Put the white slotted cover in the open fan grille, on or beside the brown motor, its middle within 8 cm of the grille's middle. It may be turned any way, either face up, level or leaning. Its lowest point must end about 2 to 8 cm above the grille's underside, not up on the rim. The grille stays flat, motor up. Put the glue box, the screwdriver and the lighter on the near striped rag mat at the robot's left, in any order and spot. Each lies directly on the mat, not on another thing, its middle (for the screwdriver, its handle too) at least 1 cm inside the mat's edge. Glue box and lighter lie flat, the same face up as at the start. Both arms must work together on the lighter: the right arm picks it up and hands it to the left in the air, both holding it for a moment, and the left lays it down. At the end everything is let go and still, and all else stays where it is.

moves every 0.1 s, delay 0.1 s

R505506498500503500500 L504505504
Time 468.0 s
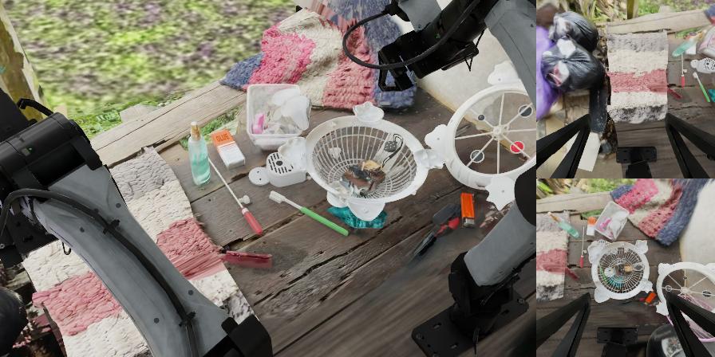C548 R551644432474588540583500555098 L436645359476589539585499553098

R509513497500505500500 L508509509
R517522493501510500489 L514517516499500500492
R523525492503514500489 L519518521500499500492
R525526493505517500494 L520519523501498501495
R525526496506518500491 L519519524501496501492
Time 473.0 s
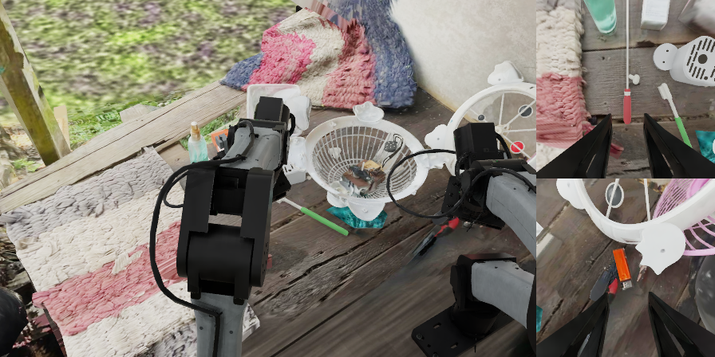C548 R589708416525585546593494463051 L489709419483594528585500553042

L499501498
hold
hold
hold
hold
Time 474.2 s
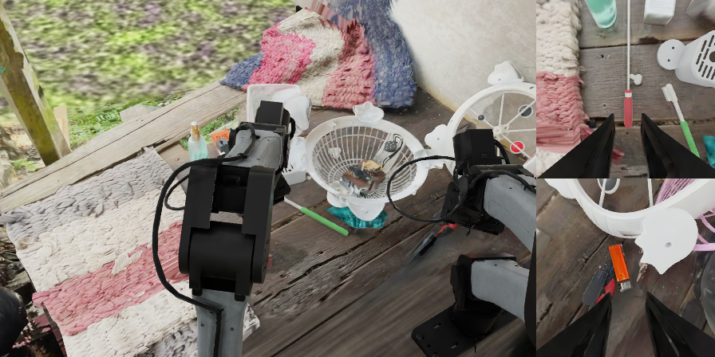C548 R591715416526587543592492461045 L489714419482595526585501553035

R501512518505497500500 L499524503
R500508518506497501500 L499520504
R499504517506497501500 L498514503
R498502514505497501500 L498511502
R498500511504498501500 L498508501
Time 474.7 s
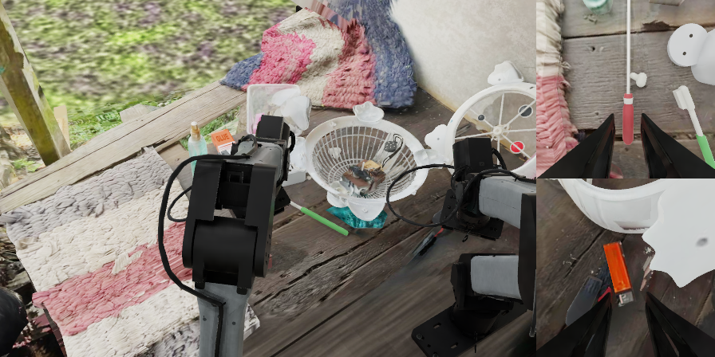C548 R592720419526586544592492463045 L489720420482595527585501553035

R498499508503498501500 L498507500
R498499506 L498506498
R498500504 L498506498
R499500504 L498506497
R499500503 L498506497
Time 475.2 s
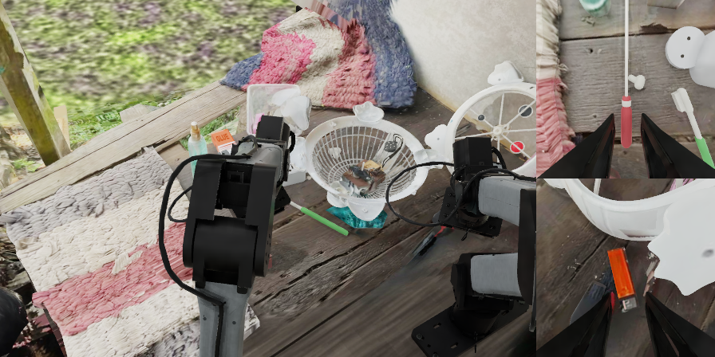C548 R591720420525585546593493463045 L489720420482594528585501553035

R499500502501499500460 L498505498500501500465
R499500501501499500460 L499503500500501500465
R499500500500500500477 L500501501500501500487
R500500500500500500479 L500501500500501500487
R500499500500500500479 L500501500500501500487
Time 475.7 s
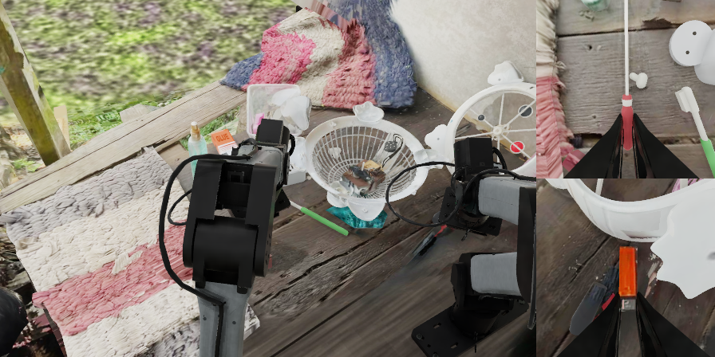C548 R591720420524585547593493464022 L489722420482594527585501553014

R500499500500501500479
R498496498 L500498499
R497492496 L500496498
R493484491499500501490 L500488498
R490476486498500502490 L500481498
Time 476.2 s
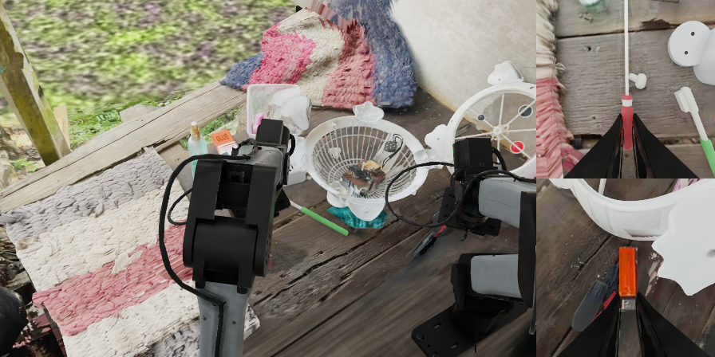C548 R590719419523585547593494465022 L489722420482594528585501552014

R489472483497501502490 L499471498
R490474480495501501490 L499462499
R495486481493502500490 L499460501
R501495484493504499490 L500460504504500499490
R504499489495504499490 L499463503504500499490
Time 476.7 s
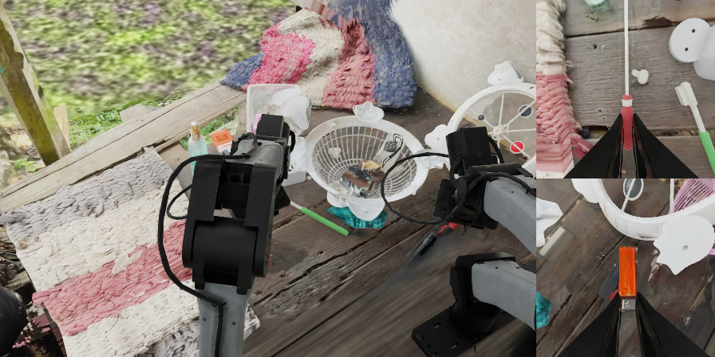C548 R585711416519586547595497468022 L489718419482595524586503551014

R504497495498503498490 L499466503504500499490
R504495498 L499468504504500499490
R503495500 L500470505504500499490
R503495501 L500472506505500499490
R502496501 L500473505505499499490
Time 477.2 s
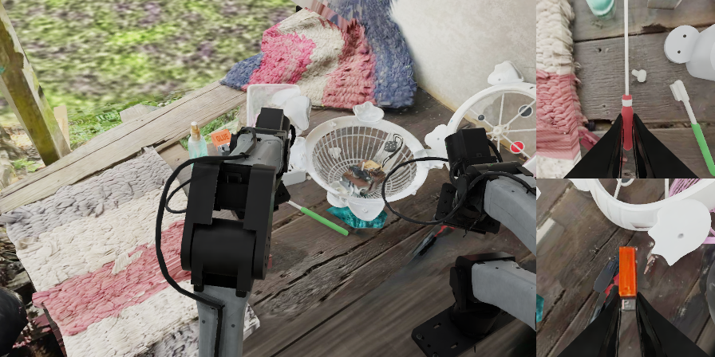C548 R586711414521587544594495466021 L489715418482595524586504551014

R501498501 L500474505505499499490
L500475505505499498490
L500474505505499498490
L500477506505499499490
L500485504503499499490
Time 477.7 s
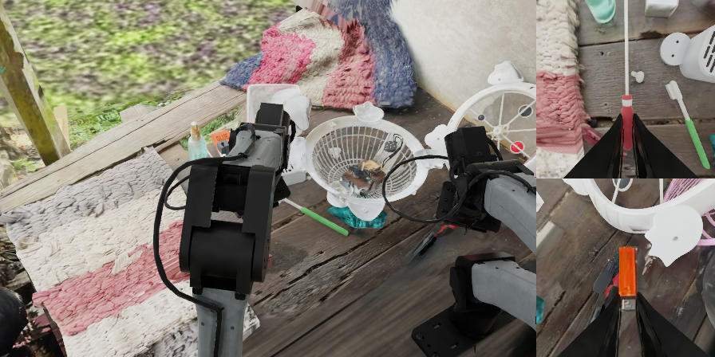C548 R587710414522587544593494465021 L489710419482595527586502551014

L500496501
L499504498
L499505498
L500504499
L500504500
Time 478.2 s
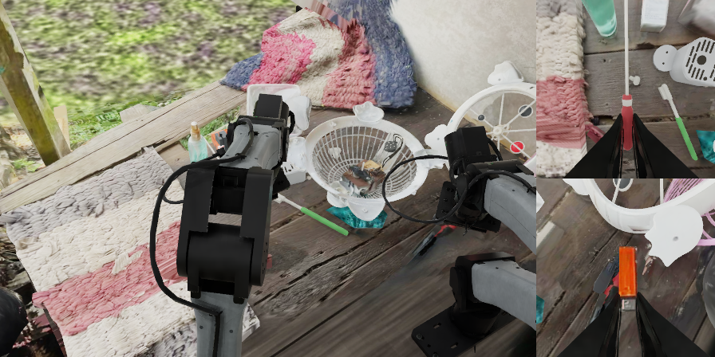C548 R586710414522587544593494465021 L489708420482594528586501551014

L501504500
L500504500
L500504500
L500504500
L500503500
L504503493500501500490
L508504486
R497495499 L516503474500503500490
R493491497501499501490 L521497467501503500490
R491489495 L527488468504504499490
R487482489502500500490 L526485469506504499490
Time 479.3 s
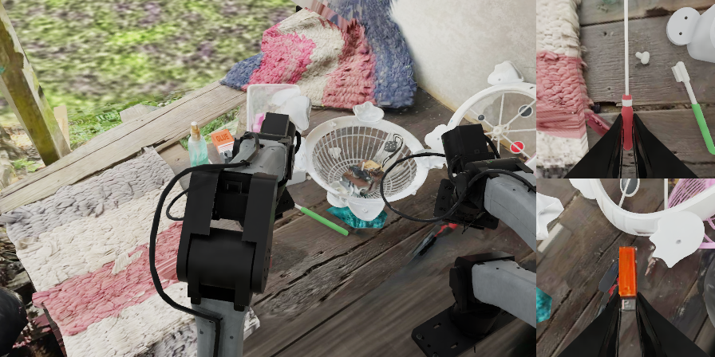C548 R584708415520586546594495467021 L492712410483596523587504550014

R482477485501500499490 L522488468506503499490
R480472482502500499490 L519492466504503500490
R483471480501503498490 L511493471504502500490
R487473478500504498490 L504494476504501501490
R489474477500505497490 L498494479504501501490
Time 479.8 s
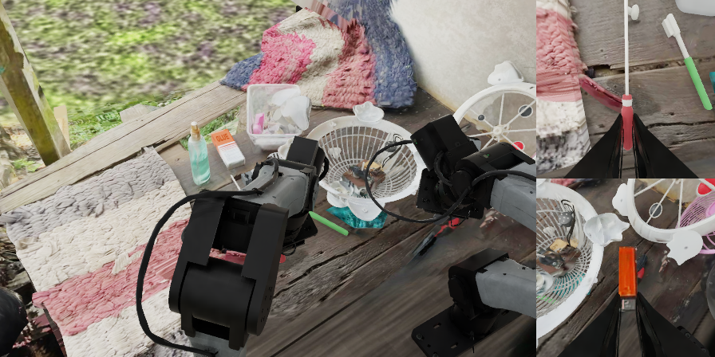C548 R572695412512583555597501477021 L501710396486596525589501545014

R498482482499507496490 L497494486504500501490
R497482483500507495490 L490494489504501501490
R496480484502506495490 L482495491504500501490
R488474483503503495490 L475496490503500502490
R497481489503506496490 L480496494503501501490
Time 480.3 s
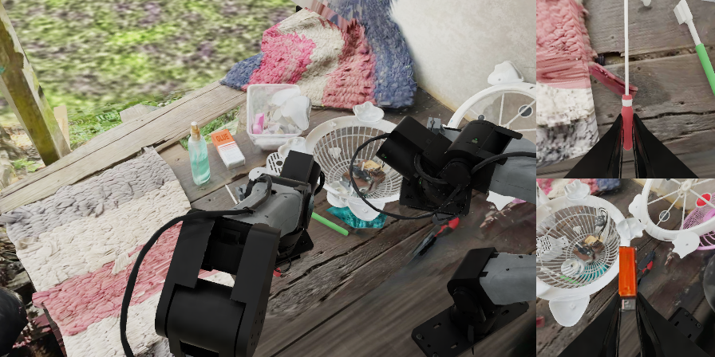C548 R560684406508582557598502482021 L496710389485595526588501547014

R498485491504506495490 L474496497503502501490
R496488491505504494490 L468497499503502501490
R486484489507500494490 L459497499
R494487494506502495490 L471496500502503501490
R494492497507502495490 L473497501502504501490
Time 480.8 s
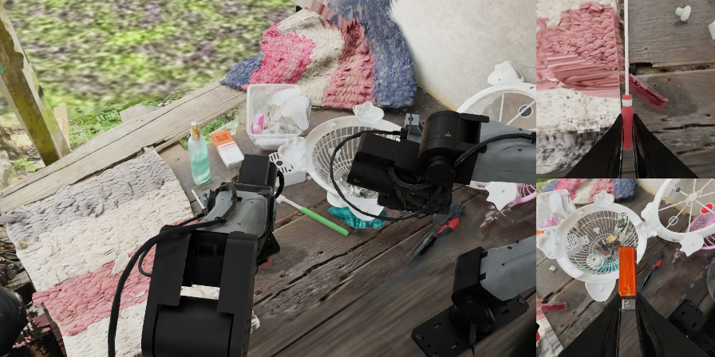C548 R551678401507579561599503485021 L483710388483595526586501551014

R491495498508500495490 L470497501502504500490
R482495496510496494490 L463498500502504500490
R488495499509498495490 L469497500503503500490
R486500501509497495490 L472497500503504501490
R482502502510496497490 L470496501503505501490
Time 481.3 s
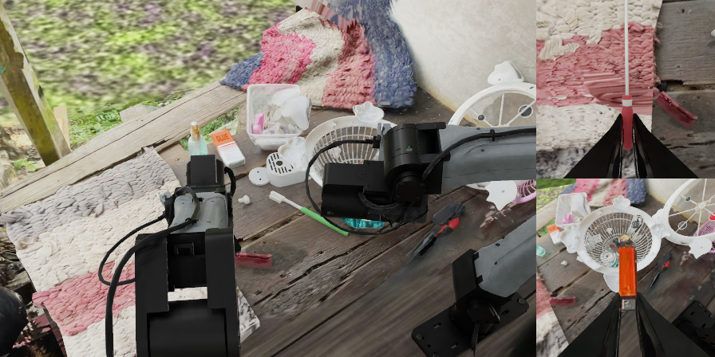C548 R543677399506575566599501490021 L469710388483595525585501553014

R473506501512493496490 L463497502503504501490
R479504502510494497490 L469497502503503501490
R477508504511494498490 L472498504503504501490
R474512504512492498490 L471498506502505501490
R468519503513490495490 L466499507502504500490
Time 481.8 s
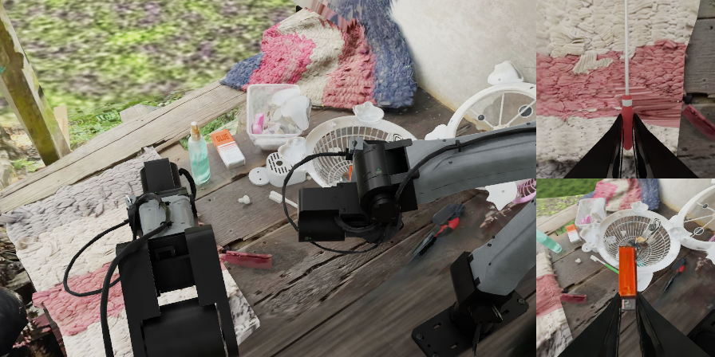C548 R530680397498568573600503500021 L455710386483595525585501553014

R478518504512492494490 L471499508502504501490
R477518504512491495490 L481502508503505501490
R474518504513490495490 L490506508503505501490
R469522503514488494490 L492510508503504501490
R476518504512490494490 L493509507502503501490
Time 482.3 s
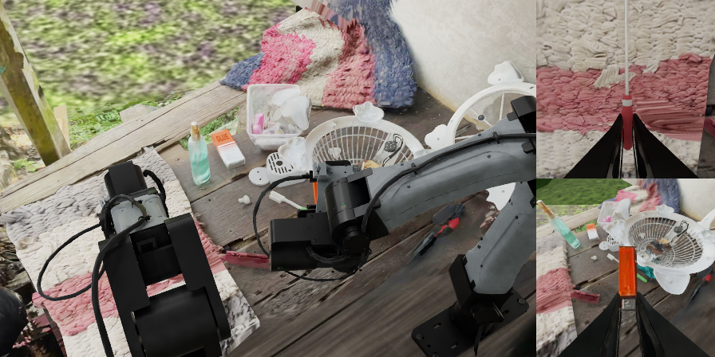C548 R517688396490560579599500512021 L446712386483595526584501553014

R476517504512490495490 L495509505502503501490
R472517504513489495490 L499508504502503500490
R468523503514488494490 L500509503502503500490
R476520503513490494490 L501509502
R475517502513491495490 L502508501
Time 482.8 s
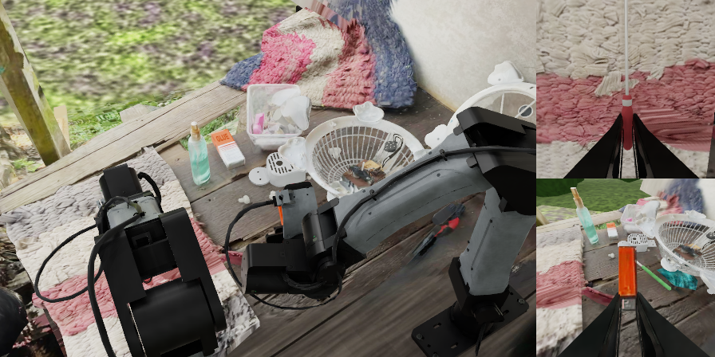C548 R504697395480552583597496526021 L444714388483595527585501553014

R475515502513491496490 L502505501
R475517502512491496490 L502504501
R480515503511492496490 L502504500
R485512503510493496490 L502504500
R488510503509495496490 L502504500500502500522
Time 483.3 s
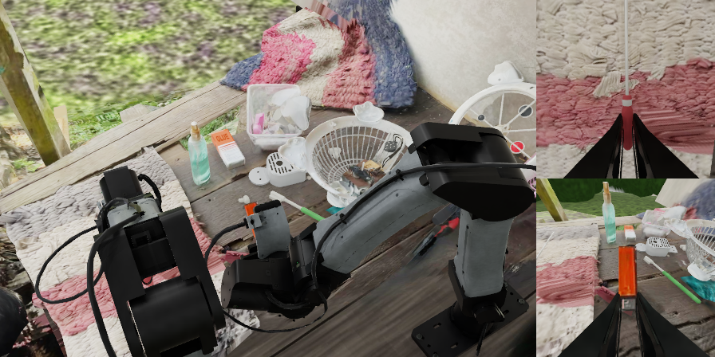C548 R493702394471544585593493536021 L444715388483595527585500552014

R493510503508496496490 L501503500500501500522
R496509503508497495490 L500502500500501500518
R499509503507498495490 L501502499
R500509503507498495490 L501502499
R500510503506498495490 L501502499
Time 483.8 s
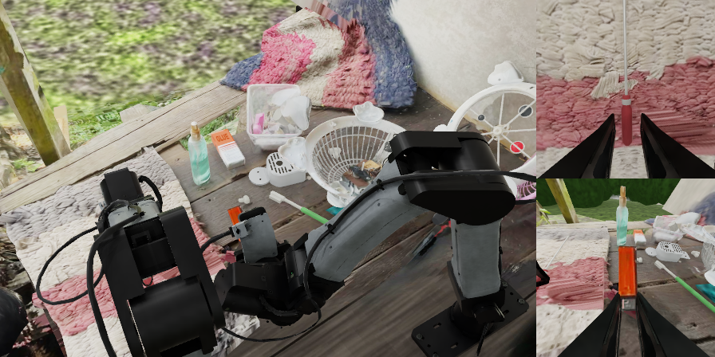C548 R488704394466540585591492540021 L444715388483594528586500551035

R501510503506498495490
R504510503505499495490
R507509504505500495490
R509508504504501495490
R510508504504501495490
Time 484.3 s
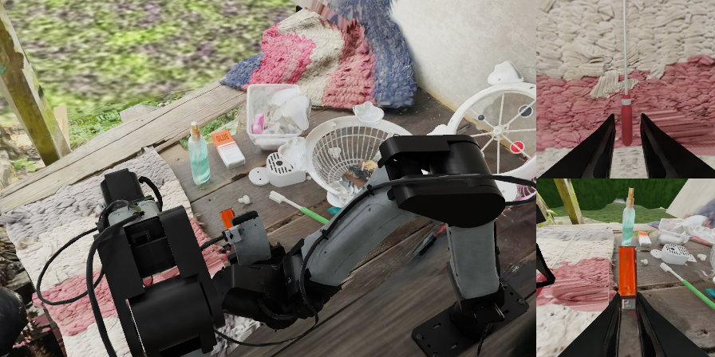C548 R485704394464538585590491542021 L444716388483595528586500551035

R511508504504501494490
R511508504503501494490
R509507503503501495490
R506504502502501497490
R504502502
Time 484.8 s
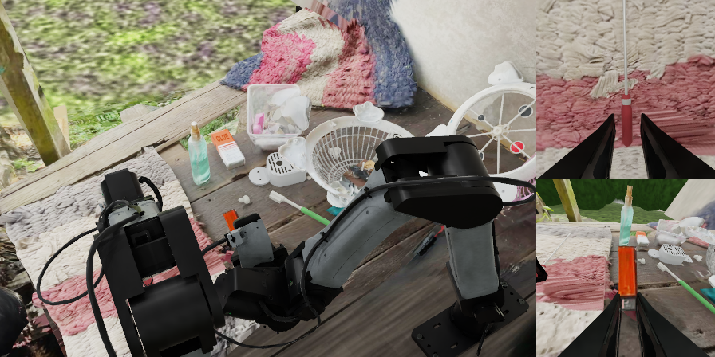C548 R487706395466537586590487542021 L444716388483595528586500551035

R502501501
hold
hold
hold
L500489498
L501478497
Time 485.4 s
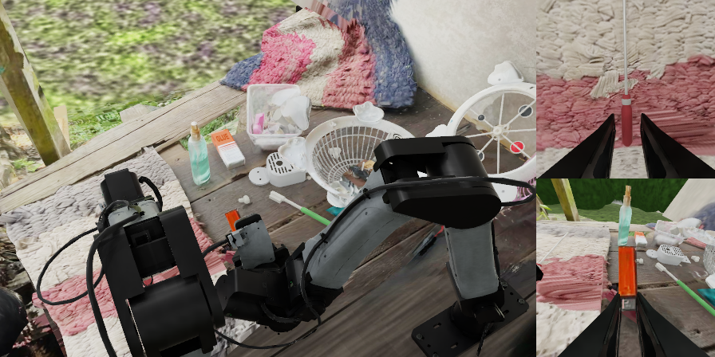C548 R488706395466537587590486541021 L444716388483595528586500551035

L513462503498501498500
L523444512498502496500
L536435521496503494500
L548437519492504491500
L555448513487504489505
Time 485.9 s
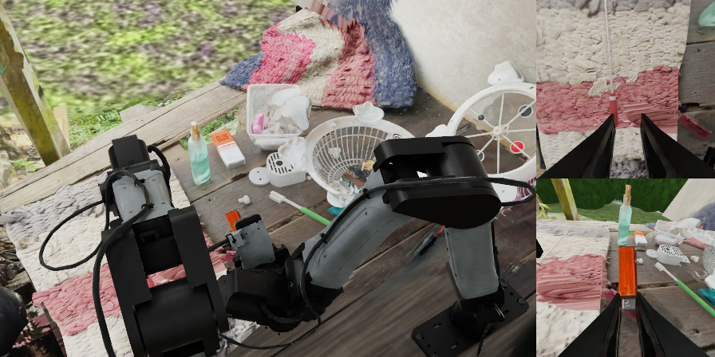C548 R488706395466537587590485541021 L453698396488595527588498547035

L557461507483503487505
L552482501484501490506
L543495497487499492500
L534501496490497495500
L525500500493497497500
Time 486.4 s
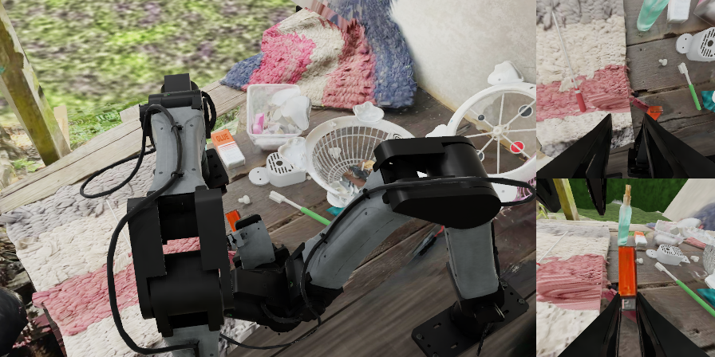C548 R488706395466537587590485541021 L470689403499599517591494542042

L518497504497497498500
L515496504
L512497503
L511497504
L511497505
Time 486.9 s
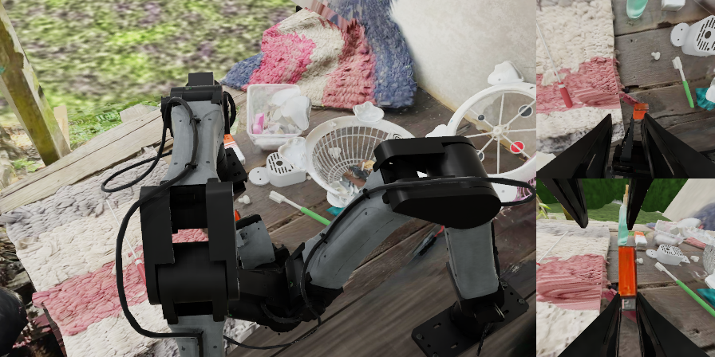C548 R488706395466537587590485541021 L477691404501599513590494544042

L510497506
L509497505
L509497505
L506496504
L504495504
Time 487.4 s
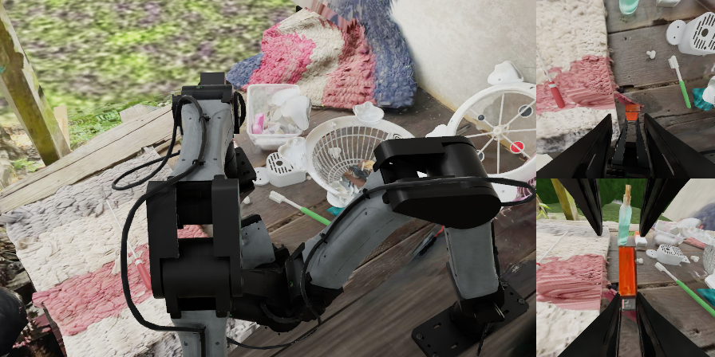C548 R488706395466537587590485541021 L481692406501599512590494544042

L502494503
L501494503
L501494503
L501494503
L501496502
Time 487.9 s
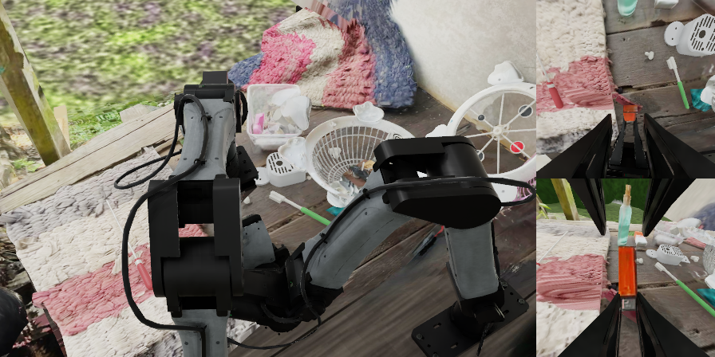C548 R488706395466537587590485541021 L481691407501599513589493545042

L501498499
L500500498
hold
hold
hold
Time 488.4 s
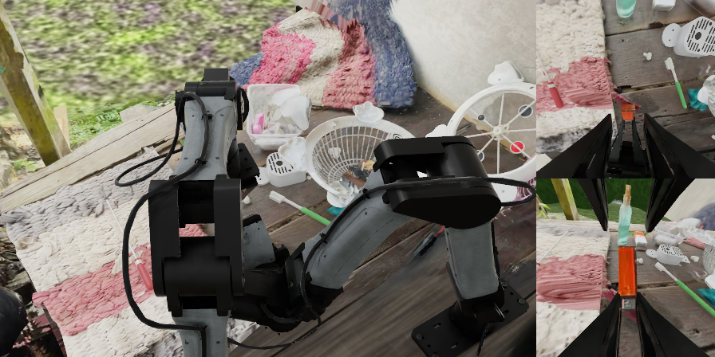C548 R488706395466537587590485541021 L481691407501599513589493545042

hold
L501504499
L501507499
L503513497500499499500
L504518495
L504518495500498499500
L503511499
L502507501503499499500
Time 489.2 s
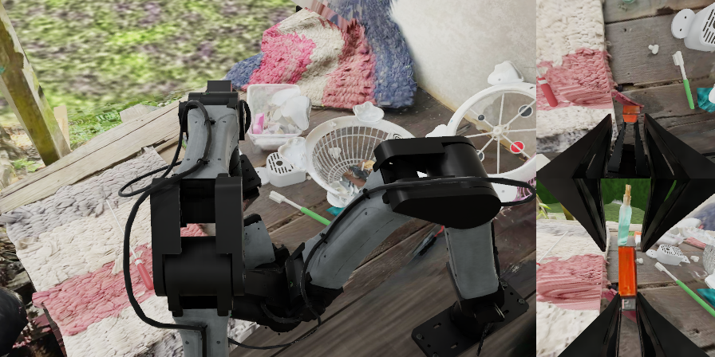C548 R488706395466537587590485541021 L482697404501600509589495546042

L502506501503499499500
L503508499503499499500
L503507499503499499500
L503505499503499499500
L503502500503499498500
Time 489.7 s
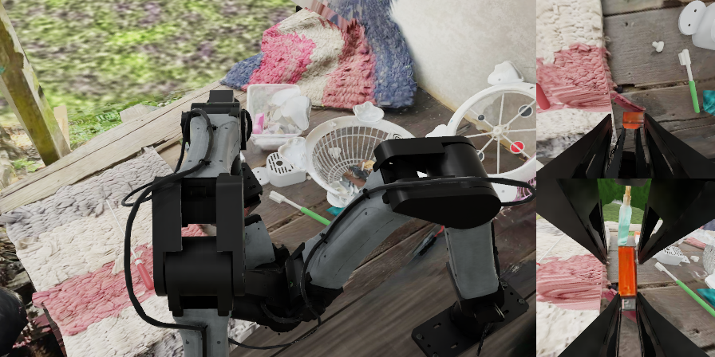C548 R488706395466537587590485541021 L482701404501600509588494547042

L503499501503499499500
L503498500503500499500
L502498500503500499500
L502498499
L501497499
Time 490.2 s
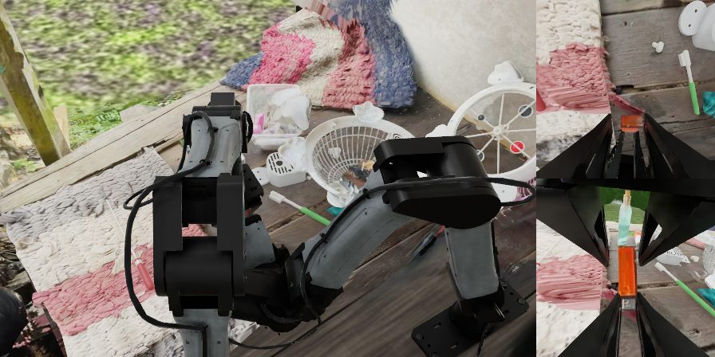C548 R488706395466537587590485541021 L483701404502599510588494548042

L501496499
L501495499502500499460
L501494501503500499460
L499496500502500501480
L498497500501500501480
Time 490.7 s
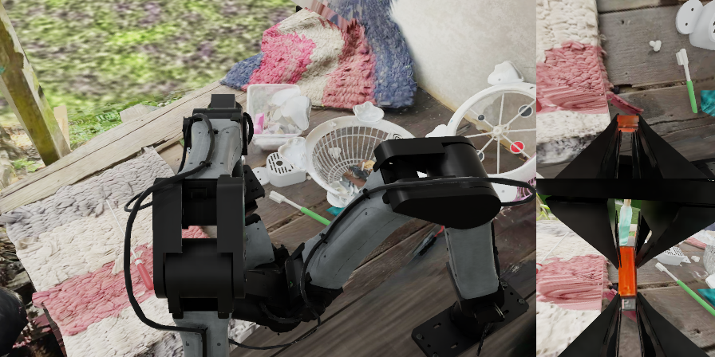C548 R487706395466536587590486541021 L484701404503599511588492547021

L498497500501500500480
L499497500
L499497500
L500498500
L500498500
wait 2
R501502500
R501502500
R501502500
R501502499
R501502500
R501502500
R501502500
R501502499499499499523
R501502499499499499523
R501501500500500499520
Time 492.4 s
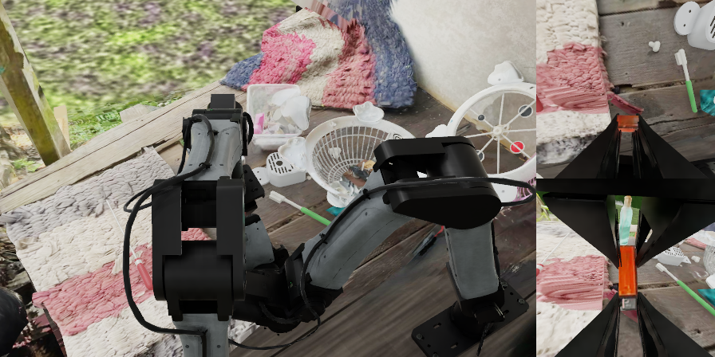C548 R488707394465538586589485543042 L483700404503599514588491547021

R500496501 L500504500
R499494502 L500508500497500500490
R499494502502501502500 L500508499497500500490
R499494502502501502500 L500508500
R502491495502501502500 L500508501
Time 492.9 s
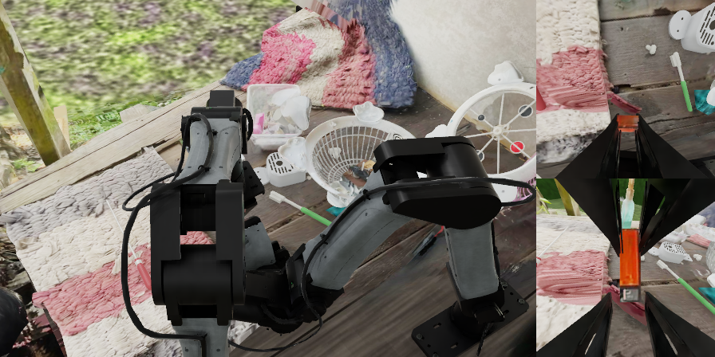C548 R488708394466539585589484543043 L483699404503599515588490547021

R504489488502501502500 L500506501
R515486480501500502500 L497504497498498499490
R523483472501497503500 L494501494498496498490
R521482479501498504500 L495501494498497498490
R532489487501496504500 L488503487496493497490
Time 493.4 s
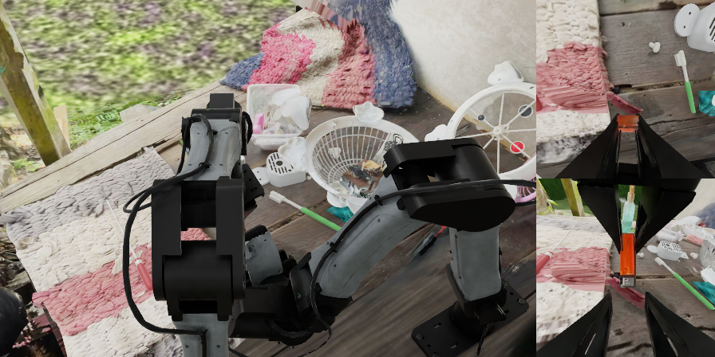C548 R492705386462538584587486546043 L483701404504599512587491549021

R539495491501495503500 L484504481494490495490
R542497492501493503500 L482506476493489494490
R536493487501491506500 L480506471491487493490
R535493488500491507500 L481505469491486492490
R533494489500491506500 L483502471492487492490
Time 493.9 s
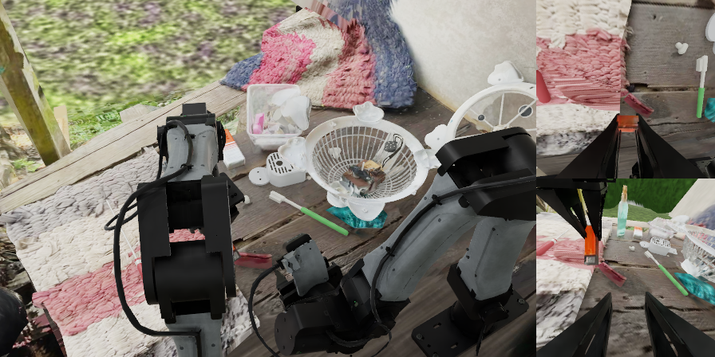C548 R509705382453537580582486555043 L475704398509599505578490562021

R528494491500493506500 L481503467492485491490
R524495493501495505500 L479502464491483490490
R517497496501497503500 L486500470493487492490
R512498500 L485499470493486492490
R507498503 L484500467492485491490
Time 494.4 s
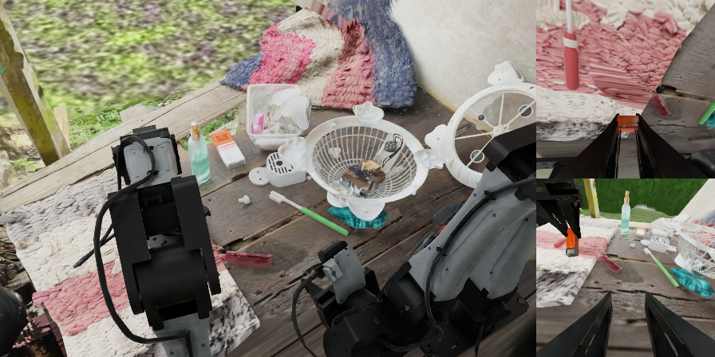C548 R517704379444536575578491562043 L464707389518598498562490577021

R505498502 L489499471493489492490
R504498502 L484499468492486491490
R503497501 L484501466490485490490
R503498501 L491502471491489491490
R502498501 L488505467489487490490
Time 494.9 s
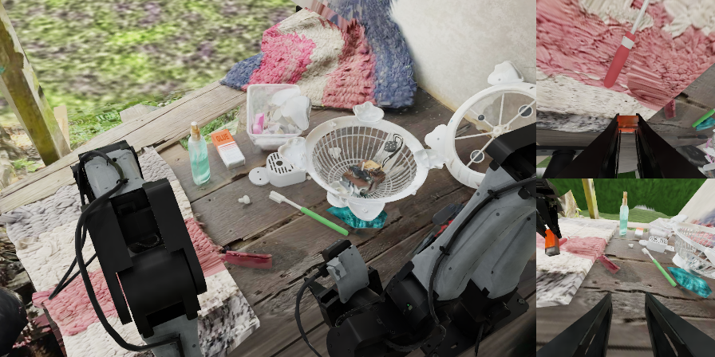C548 R518704379444535575578491562043 L456707381526597496547490588021

L488508464488486488490
L493507469489489489490
L492507469490488490490
L495506472491490490490
L496506473491490490490
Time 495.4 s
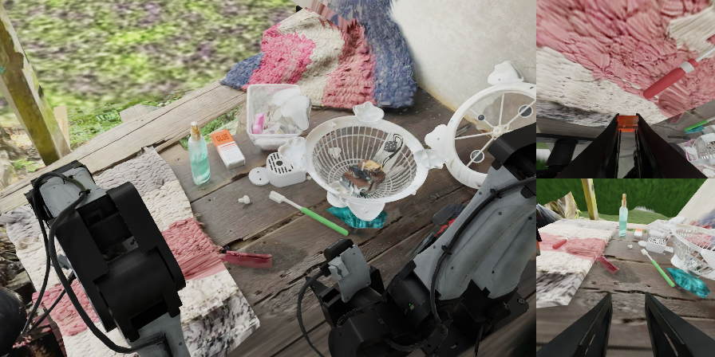C548 R518703380444534576578491562043 L447709372535593494530495595021

L499505477491492491490
L503507482493495492490
L506508486494497493490
L506509488495498494490
L507509489496498495490
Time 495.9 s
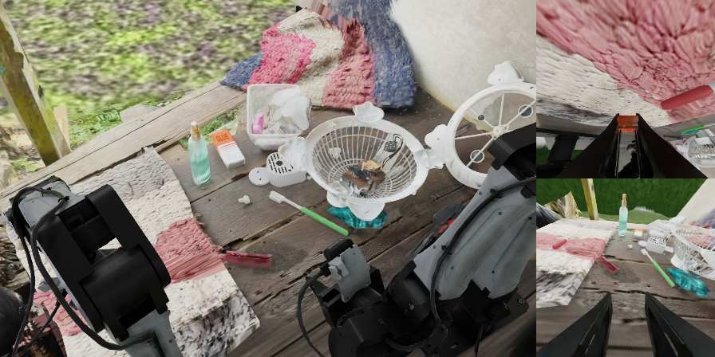C548 R518703380444534576578491562043 L444712367540591492523499597021

L506507489497498495490
L506508490497498496490
L506510492497499496490
L507510493497499496490
L507508493498499496490
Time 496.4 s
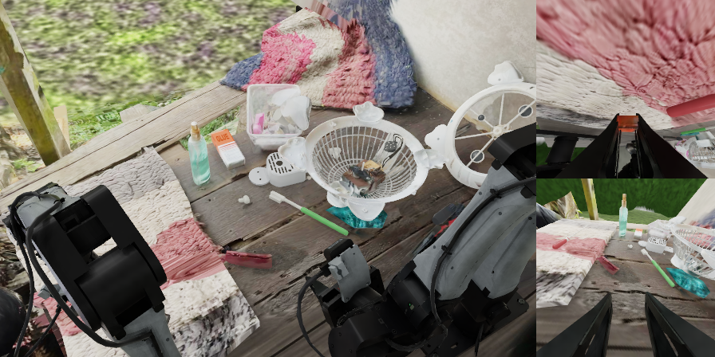C548 R518703380444534576578491562043 L444715366542590491521500598021

L507505493498499497490
L507504493498499497521
L507504493498499497521
L507503493498499497518
L506502494498499497500
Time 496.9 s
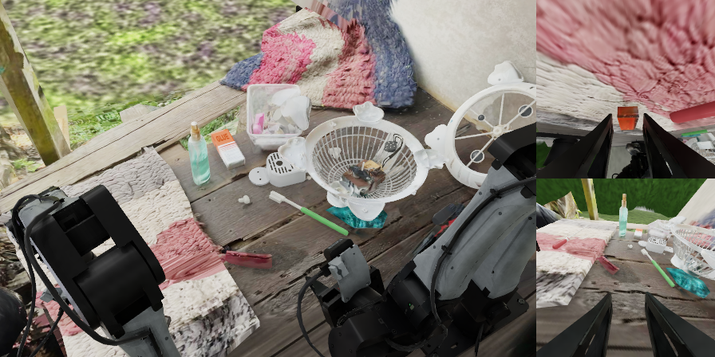C548 R518703380444534576578491562043 L445717366543590491521500598041

L504501495
L504501495
L504501496
L503500497
L502500498
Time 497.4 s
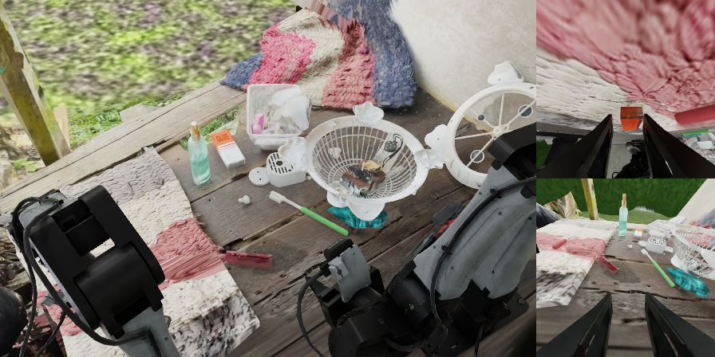C548 R518703380444534576578491562043 L445717365544589491520500598041

L502500498
L501500498
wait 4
L499489499
L498479500
L502469508502505503500
L506463517505509507500
L515464524508514511500
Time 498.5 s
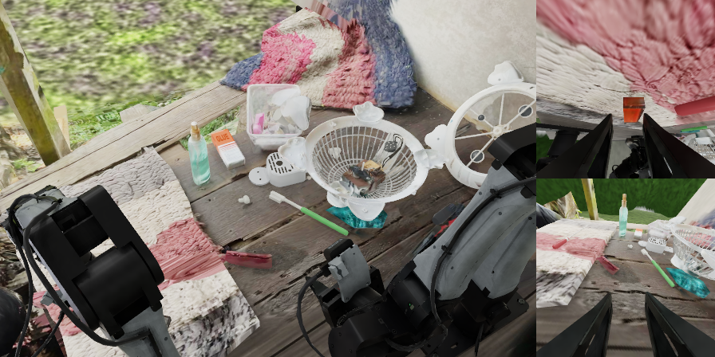C548 R518703380444534576578490562043 L446713365545588489521501598041

L523466530511518514500
L516475523509514512500
L513479525510513513500
L513480529511514515500
L507482526511512514500
